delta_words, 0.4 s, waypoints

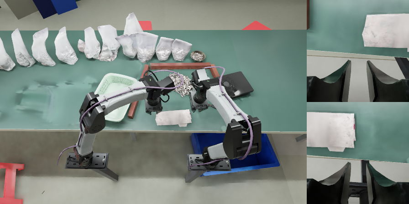R 209 833 428, -2 97 24, 100 0 8, 26. L -13 833 418, -2 97 24, 100 0 7, 26. Camera 943, -1 87 50, 100 2 0

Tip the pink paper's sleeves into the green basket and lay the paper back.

done
